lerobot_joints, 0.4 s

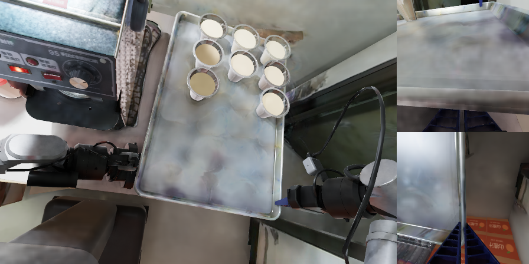R joints 3 -89 7 -62 -106 90 -118, 151 -577 111, -14 27 -95, -10 -96 -26, 7. L joints -38 17 -80 -80 -30 -6 27, 200 -242 19, 5 -96 -27, -100 -7 7, 8. Camera 195 -186 739, 18 -21 -96, 13 -96 23
{"right_j1.pos": 2.7, "right_j2.pos": -88.8, "right_j3.pos": 6.8, "right_j4.pos": -61.7, "right_j5.pos": -106.2, "right_j6.pos": 90.5, "right_j7.pos": -118.3, "right_grip.pos": 7, "left_j1.pos": -38.5, "left_j2.pos": 16.8, "left_j3.pos": -79.7, "left_j4.pos": -79.8, "left_j5.pos": -29.9, "left_j6.pos": -6.2, "left_j7.pos": 27.0, "left_grip.pos": 7}

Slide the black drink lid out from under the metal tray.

{"right_j1.pos": 2.7, "right_j2.pos": -88.8, "right_j3.pos": 6.8, "right_j4.pos": -61.7, "right_j5.pos": -106.2, "right_j6.pos": 90.5, "right_j7.pos": -118.3, "right_grip.pos": 0, "left_j1.pos": -36.0, "left_j2.pos": 26.2, "left_j3.pos": -78.9, "left_j4.pos": -86.6, "left_j5.pos": -29.2, "left_j6.pos": -8.9, "left_j7.pos": 28.6, "left_grip.pos": 7}
